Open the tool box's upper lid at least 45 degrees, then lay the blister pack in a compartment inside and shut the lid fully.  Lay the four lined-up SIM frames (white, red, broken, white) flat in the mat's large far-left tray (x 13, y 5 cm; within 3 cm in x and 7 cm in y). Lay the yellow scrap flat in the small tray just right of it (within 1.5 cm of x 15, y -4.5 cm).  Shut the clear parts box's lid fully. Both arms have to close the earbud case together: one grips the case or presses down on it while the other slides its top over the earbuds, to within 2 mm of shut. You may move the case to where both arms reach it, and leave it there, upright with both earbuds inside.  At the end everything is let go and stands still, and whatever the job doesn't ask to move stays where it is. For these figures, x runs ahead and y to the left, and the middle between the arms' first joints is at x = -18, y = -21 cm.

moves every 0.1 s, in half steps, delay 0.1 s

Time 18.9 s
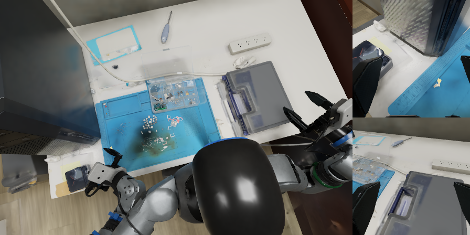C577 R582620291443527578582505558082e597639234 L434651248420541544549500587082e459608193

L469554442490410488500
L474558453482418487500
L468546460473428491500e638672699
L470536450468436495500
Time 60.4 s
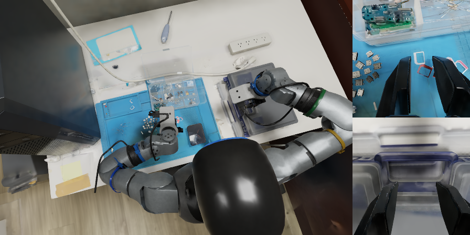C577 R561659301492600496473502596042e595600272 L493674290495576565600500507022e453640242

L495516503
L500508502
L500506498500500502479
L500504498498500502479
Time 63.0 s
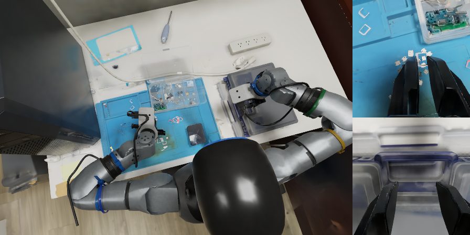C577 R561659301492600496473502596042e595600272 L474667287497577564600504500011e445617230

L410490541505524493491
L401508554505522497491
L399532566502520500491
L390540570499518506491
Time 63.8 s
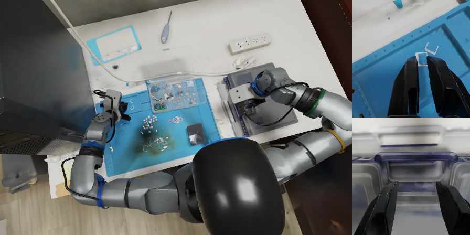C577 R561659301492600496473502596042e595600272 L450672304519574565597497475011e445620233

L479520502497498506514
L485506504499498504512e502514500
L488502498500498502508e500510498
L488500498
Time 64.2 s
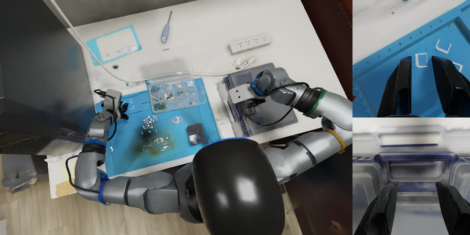C577 R561659301492600496473502596042e595600272 L448677305518575564597499474021e445624235

L489500496
L489502496
L490500496
L492500497
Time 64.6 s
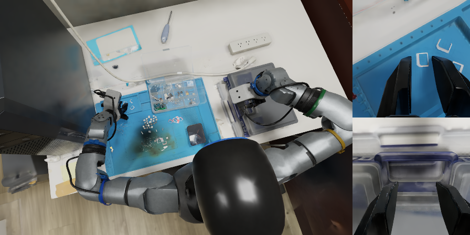C577 R561659301492600496473502596042e595600272 L448677305518575564597499474021e445624234

L494500499
hold
hold
hold
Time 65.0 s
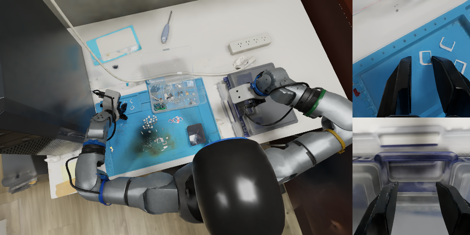C577 R561659301492600496473502596042e595600272 L447677304517575564597499475021e445624234

hold
R480490519499512516460 L504482490498506502500
R461480536498524532460 L509462483495512503500
R437468558499540551473 L538452466486538510500
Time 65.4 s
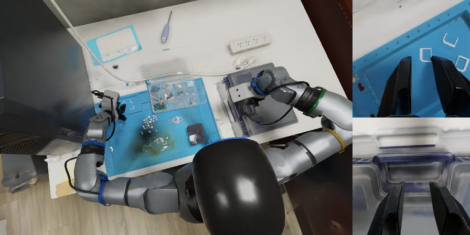C577 R560659303488599496476501597018e594601272 L446676303515577562597501474021e445622234

R423462570500548561492 L566454457480562513500
R415460579501552565500 L577460444472576520500
R417462583501552565500 L578470434468580523500
R412474584505548564500 L578478438469580527500
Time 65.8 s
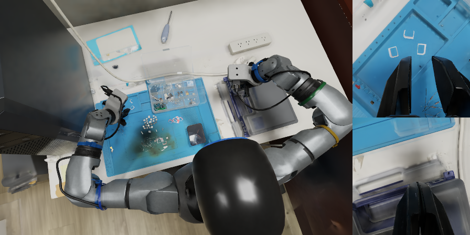C577 R547654315455589503504499600000e592604276 L456667295527585544581504442021e445615233

R410484588511546563500 L575484442471580529500
R403498591518542560500 L579496457476580532500
R400504594522540559500e457588525 L579506465480580535500
R402508597527540555500e443596523 L583520480485580540500
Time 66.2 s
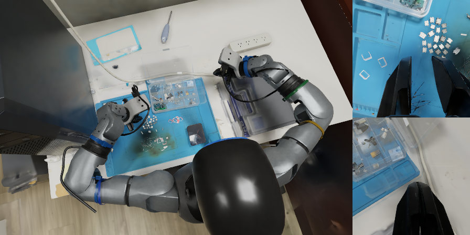C577 R531656329430568522531501595000e587615281 L470663287527595517543504410021e446614239

R412506600530540552500 L581530490491580543500
R436498586528534539500 L582536496494580544500
R456496567521526530500 L577538499494578544500
R481492539513514517500 L561534498495564538500
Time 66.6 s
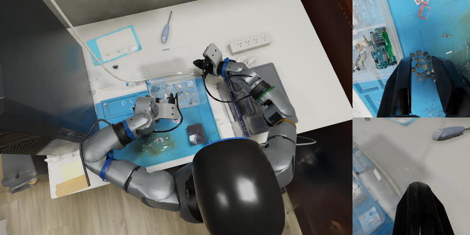C577 R515660342421542545550503586000e576630284 L486667286509600504493505400021e451617255

R493490519509506508500 L543528499497548530500
R493484505506498503500 L518516499497526518500
R490488500 L506506499499512508500e514490515
R490490498 L500500500499504504500
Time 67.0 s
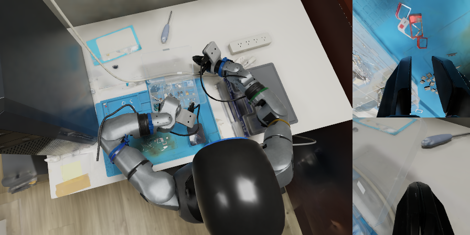C577 R515661346422537551555502583000e572632284 L494671286494600502467500406021e460618265

R488488498 L505500497
R490488498 L505500497
R494490499 L505500497
R496494499 L504498499
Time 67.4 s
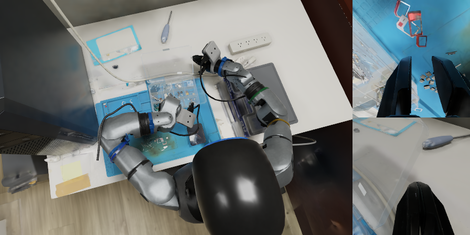C577 R514660346422536550555502584000e572632284 L493671286493600501467499406021e460617266

hold
hold
hold
hold
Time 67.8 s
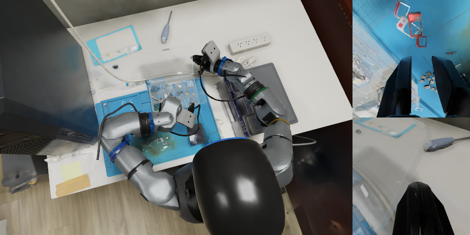C577 R513659346421536550554502584000e572632285 L494671286493600501466499406021e460617266

hold
L503520496500498500500
L503540494500494500500
L500544498502494500500
L497534504504494501500
L497518506
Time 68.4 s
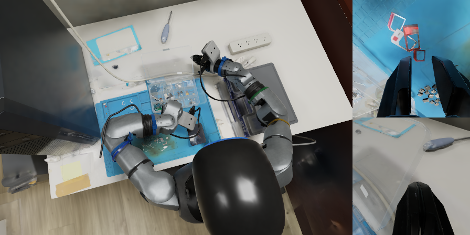C577 R513659346421536550554502584000e572632285 L495677284493600500467498406021e461620266

L497508504
L498506502500498500480
L498506502500498500479
L496506497498498502491
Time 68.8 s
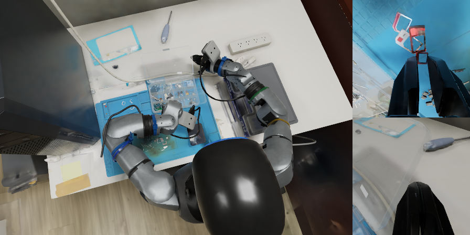C577 R513659346421536550554502584000e572632285 L495678285494600503468501405011e461621266

L496506497498498502491
L497506495498498502491
L497484495
L497462495
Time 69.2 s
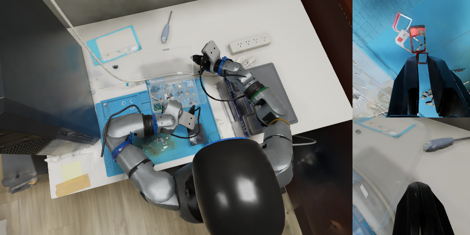C577 R513659346421536550554502584000e572632285 L495678285494600502468500405011e461621267

L498464498
L502480500e498478502
L502494500e500486500
hold
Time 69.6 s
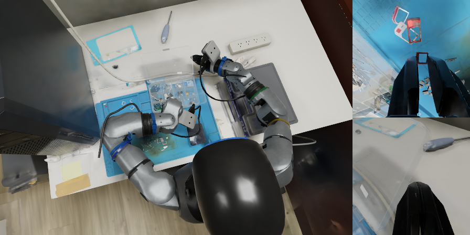C577 R513659346421536550554502584000e572632285 L494673285492600501468499405011e461617267

hold
hold
hold
R480510513 L469492505502482498491
R457518527 L438484506500464498491
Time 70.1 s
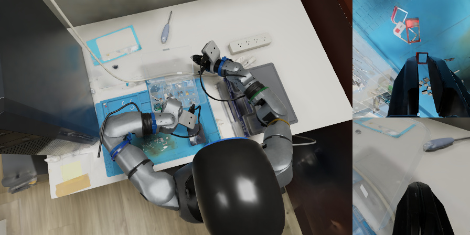C577 R513659347421536550554501584000e570632285 L493673285492600501470498405011e460616266

R453516524 L403476508500444498491
R457508513500494498500 L389474509500434498491
R478480486500488498500 L379484518500426498491
R500462467499486496500 L382494526500424498491
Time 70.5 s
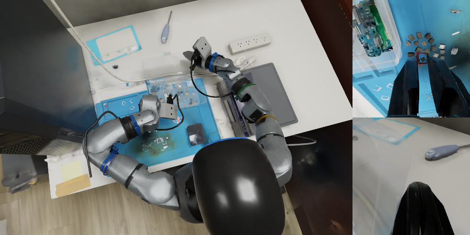C577 R506659351421535550554502584000e562630287 L475669286492600499505500400011e452613257

R498448441499476496500 L381510540500422498491
R492452428494472497500 L378520548500422498491
R498464420491468492500 L401526542500436498491
R501472415488468488500 L425524532502452498491
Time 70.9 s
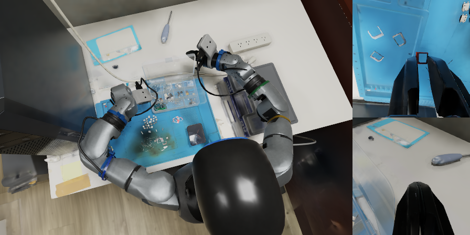C577 R508651345418537543546498589000e570627287 L457671292492600495545499411011e451614254

R503486411487470482500 L460526519502472498491
R504496409487472480500 L482530513502486500491
R504510407487472480500e529492487 L495518507502494500514
R507520410489474480500e525500486 L497506504502498500509
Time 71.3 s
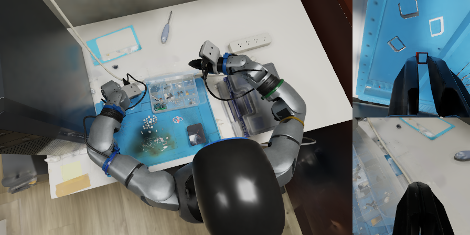C577 R510647330416548525528499596000e579622285 L448677296494600493562499422012e453618258

R512530421492478478500 L498500502502498498505
R516538430494482477500
R508548432494488479500
R504560432494494479500
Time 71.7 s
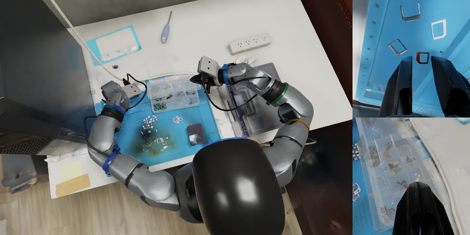C577 R511650318419558513516501599000e583621283 L448678296494600494562499422020e453619258

R499556445496498487500
R498550455497500495500
R499546469
R499540480 Le502490502
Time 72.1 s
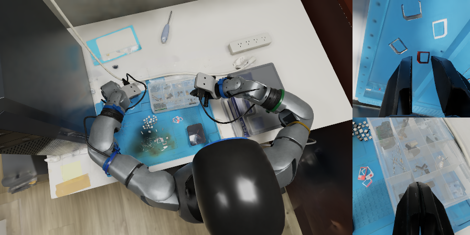C577 R512660308425565509514501599000e584624281 L448678296494600494563499422020e453619258

R499526492 Le502490502
R499514494
R501508496
R500508498
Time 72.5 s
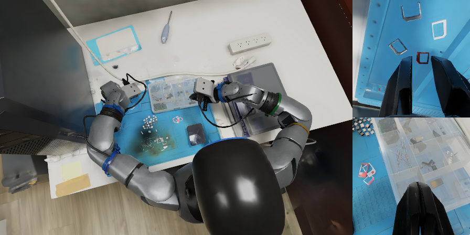C577 R512663306424565510513501599000e585626280 L448678296495600494563499423020e453618258

R501508496
R503508496
R502506498
R502506498
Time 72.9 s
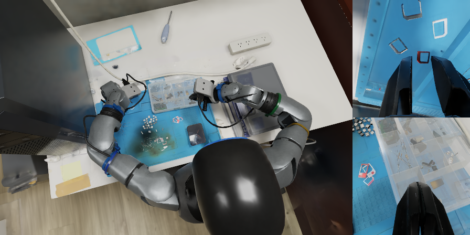C577 R512663306424564510513501599000e585626280 L448678296494600494563499422020e453618258

R502506498
R502506498
R502506498
R502506498
R502504498
R502504498
R502504498
R502504498
R502504498
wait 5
R518480499498498489500 L495482493500506500500
R533458498495496481500 L492466486500512500500
R561438490494494477540 L491472468500542500500
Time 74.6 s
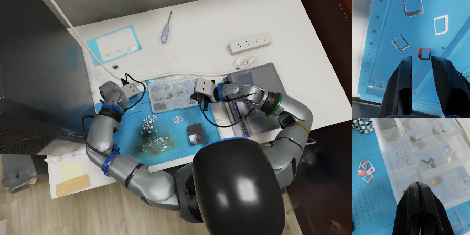C577 R514663306428568509513501599000e586624280 L447676296494600495563500422020e452616256

R570418484497490481540 L494488452498568502500
R587430477498490487540 L496498442498586500500
R591444469499490494540 L502502440498594500500
R570458473502490500539 L502502440498596500500
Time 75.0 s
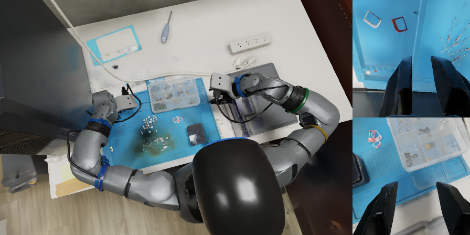C577 R531654304439579505512503599050e592612276 L443672287493600497531500405020e447611246

R542460481506488503524 L502502440498598500500
R511470494507490505509e512488480 L501504437496598497500
R500478502507492505500e503500492 L499504435496598497500
R491482507507494505500 L499504433496598497500
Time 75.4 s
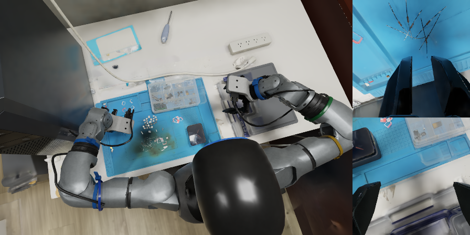C577 R540651300440580502509505600081e598605268 L441671276493600502476500403020e445607233

R492482509508496503500 L496504430496596499500
R493486507506498503500 L495504426494594501500
R495486507506498503500 L491506423492592501500
R495490505 L491504435492576501500
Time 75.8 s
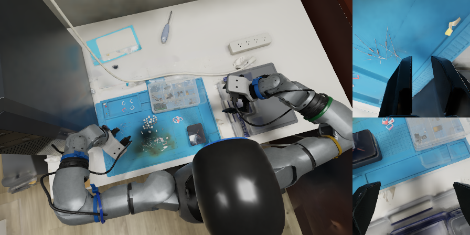C577 R539650300440580502507503600081e598606268 L440671265496600507427502432020e446604226

R497492504 L493504448494560501500
R499494504 L497502471496534501500
L497504483496516501500
L501502494
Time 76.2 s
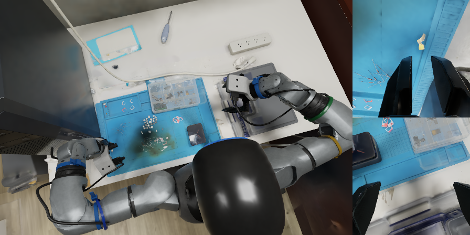C577 R539649301439579502506502600081e598606268 L439671257498600506409501458020e447602222

L501502496
hold
hold
L500504498
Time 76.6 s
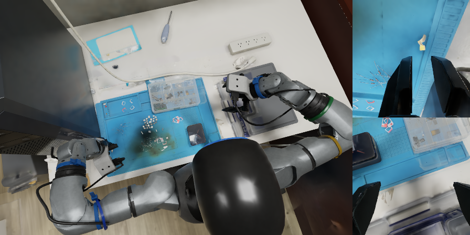C577 R539649301439579502506502600081e598606268 L439671257498600506409501459020e447602222

L500502498
hold
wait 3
L496522499
L494542501500498500500
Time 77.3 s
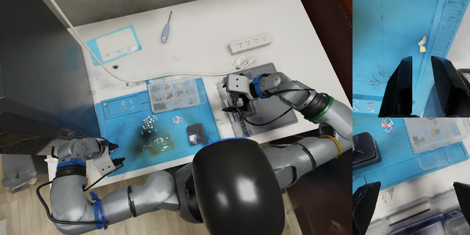C577 R539649301439579502506502600081e598606268 L439671257499600505409501459020e447602222

L494546499
L496536499
L496520497
L498514498
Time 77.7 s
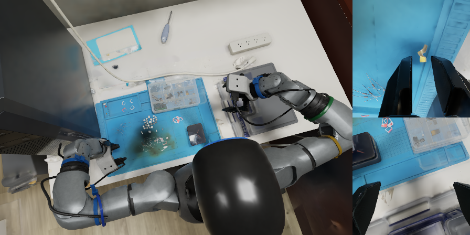C577 R539649301439579502506502600081e598606268 L438677257499600505409501459019e446604224

L498512500500500502481
L498512500500500502482
L507506497498500500494
L503504494
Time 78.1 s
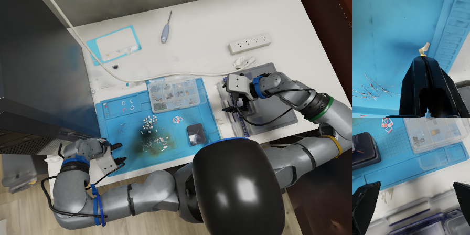C577 R539649301439579502506502600081e598606268 L438678257498600506409501458000e446604224

L503504494
L503504494
L503482494
L503460494
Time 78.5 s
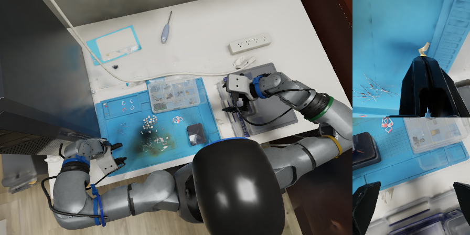C577 R539649301439579502506502600081e598606268 L438677257497600506409500458000e446604224

L505464497
L506484499
L504498499
hold
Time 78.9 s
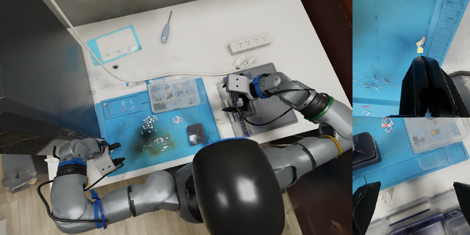C577 R539649301439579502506502600081e598606268 L438673257497600505409500458000e447603223

hold
L502492500500500498519
L502484500500500498519
L502486500500500498513
L500494500
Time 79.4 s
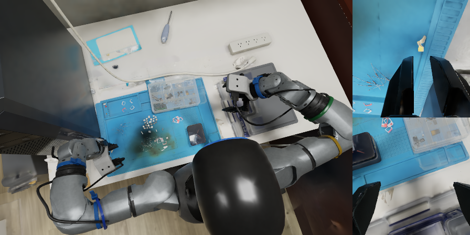C577 R539649301439579502506502600081e598606268 L438671257498600505409500458018e447602222

hold
hold
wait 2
L500520500502510502500
L500542500502522502500
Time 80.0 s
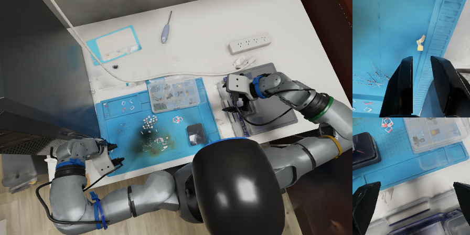C577 R539649301439579502506502600081e598606268 L438671257498600505409501459019e447602222

L500548498500520502500
L501538496498512500500
L499522496
L499512496
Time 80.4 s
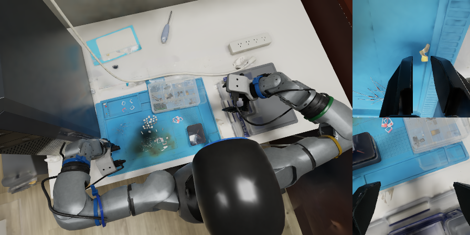C577 R539649301439579502506502600081e598606268 L439677257499600506406501467019e447603224

L497510495498500502482
L499510496498500502482
L507510497498500498494
L507510497498502498494
